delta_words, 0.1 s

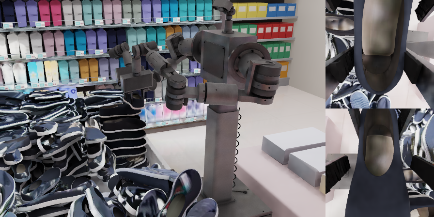R -159 571 1774, 20 82 -54, -94 0 -34, 90. L -138 581 1719, -2 96 28, 91 -10 41, 57. Camera 1068, 0 34 94, 100 0 0

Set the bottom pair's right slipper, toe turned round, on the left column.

R right 3 down 11 near 4 tipaway 0 close 7 L right 0 tipaway 0 close 40
